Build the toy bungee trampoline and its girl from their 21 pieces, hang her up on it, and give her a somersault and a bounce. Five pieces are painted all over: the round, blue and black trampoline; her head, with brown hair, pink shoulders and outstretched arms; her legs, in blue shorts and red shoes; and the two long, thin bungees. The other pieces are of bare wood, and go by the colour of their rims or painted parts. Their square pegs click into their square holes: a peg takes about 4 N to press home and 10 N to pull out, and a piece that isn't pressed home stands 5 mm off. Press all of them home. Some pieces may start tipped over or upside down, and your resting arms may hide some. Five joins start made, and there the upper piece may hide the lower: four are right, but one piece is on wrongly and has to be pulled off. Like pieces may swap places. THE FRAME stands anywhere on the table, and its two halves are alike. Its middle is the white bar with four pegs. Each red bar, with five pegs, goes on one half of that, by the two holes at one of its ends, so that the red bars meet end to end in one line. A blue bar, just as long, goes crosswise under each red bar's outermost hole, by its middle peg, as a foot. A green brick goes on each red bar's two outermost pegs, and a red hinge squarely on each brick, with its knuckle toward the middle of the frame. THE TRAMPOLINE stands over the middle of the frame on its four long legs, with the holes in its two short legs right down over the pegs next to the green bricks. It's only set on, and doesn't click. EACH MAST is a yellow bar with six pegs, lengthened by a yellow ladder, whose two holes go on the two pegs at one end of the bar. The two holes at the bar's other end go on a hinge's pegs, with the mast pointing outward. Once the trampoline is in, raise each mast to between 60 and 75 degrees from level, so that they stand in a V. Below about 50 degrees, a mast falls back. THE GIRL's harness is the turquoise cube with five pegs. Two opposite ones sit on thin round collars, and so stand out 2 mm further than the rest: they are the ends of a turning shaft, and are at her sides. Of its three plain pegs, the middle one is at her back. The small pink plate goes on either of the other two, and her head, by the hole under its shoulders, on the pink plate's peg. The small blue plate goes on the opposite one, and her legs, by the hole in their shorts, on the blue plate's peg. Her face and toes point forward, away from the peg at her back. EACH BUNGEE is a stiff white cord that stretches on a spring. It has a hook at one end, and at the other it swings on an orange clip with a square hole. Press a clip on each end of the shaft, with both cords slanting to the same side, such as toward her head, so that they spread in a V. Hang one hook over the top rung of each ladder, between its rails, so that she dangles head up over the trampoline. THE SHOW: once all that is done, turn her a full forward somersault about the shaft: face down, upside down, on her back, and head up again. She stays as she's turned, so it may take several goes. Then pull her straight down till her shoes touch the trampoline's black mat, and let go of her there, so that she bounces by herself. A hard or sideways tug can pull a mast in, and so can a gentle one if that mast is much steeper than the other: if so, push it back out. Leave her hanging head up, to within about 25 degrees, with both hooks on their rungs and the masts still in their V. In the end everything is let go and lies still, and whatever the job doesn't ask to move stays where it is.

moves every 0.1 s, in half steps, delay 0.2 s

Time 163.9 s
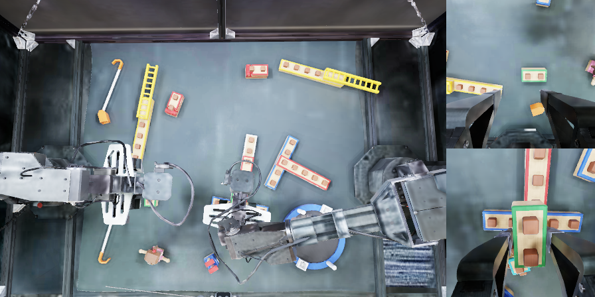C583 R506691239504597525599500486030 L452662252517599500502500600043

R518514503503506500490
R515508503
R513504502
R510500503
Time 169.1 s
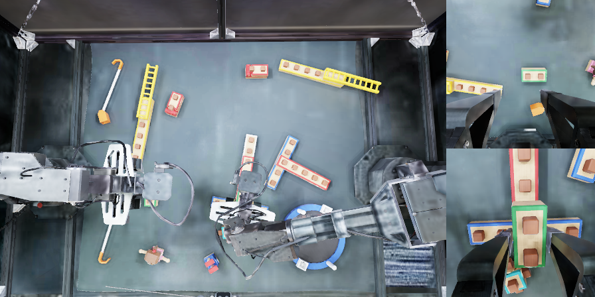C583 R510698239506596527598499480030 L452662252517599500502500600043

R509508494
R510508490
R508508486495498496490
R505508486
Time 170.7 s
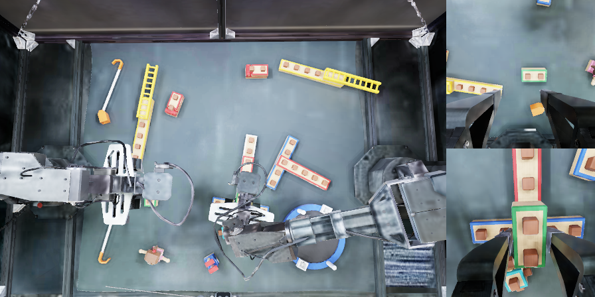C583 R509697239506596527598500481030 L452662252517599500502500600043

R512508504498502496490
R511508498495502496490
R510508493495502496490
R508506489
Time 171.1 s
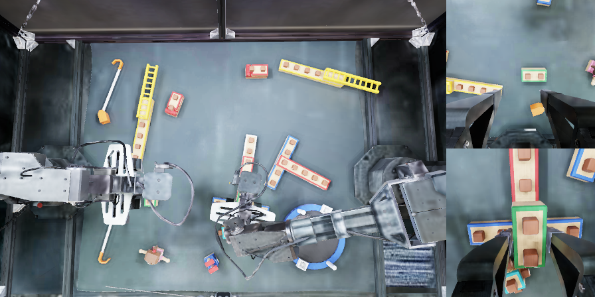C583 R510698239506596526598499480030 L452662252517599500502500600043

R505502486496500499490
R501502488
R494502491
R489504495500498503490
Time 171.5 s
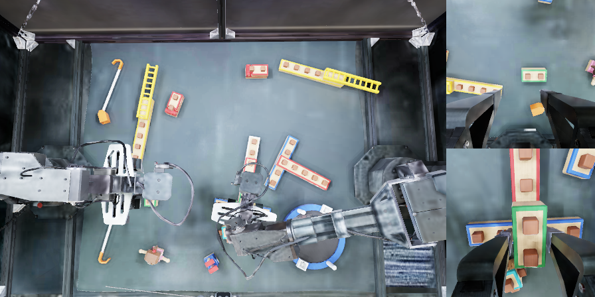C583 R511699238508597524598497480030 L452662252517599500502500600043

R486504495
R486502499
R485504507503500502490
R483504510
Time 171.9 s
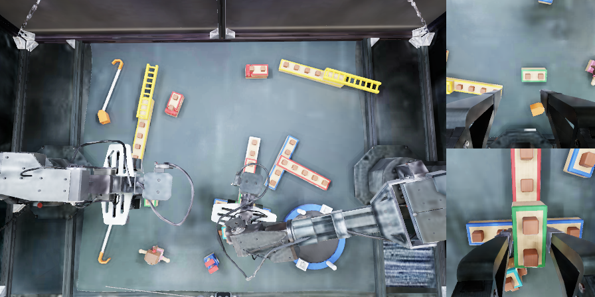C583 R511698238507597524598498480030 L452662252517599500502500600043

R486506509
R488508513504500498490
R490508517
R493510517
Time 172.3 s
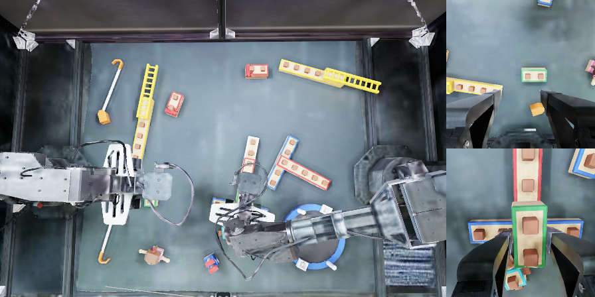C583 R509698238505597526598500481030 L452662252517599500502500600043

R501510513
R507508510499502494490
R510508510
R509512504
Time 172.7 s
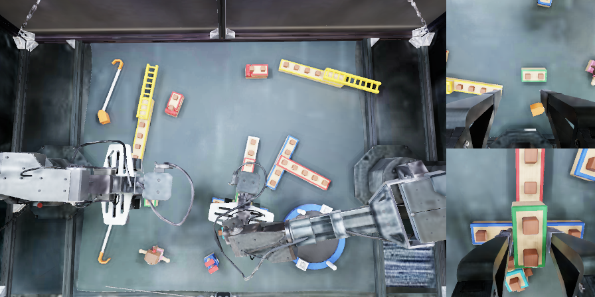C583 R509697239505596526598500481030 L452662252517599500502500600043

R506516499498500496490
R504520495
R504520495
R505524496
R506528495496500495490
R510534493496502495490
R510536493495502494490
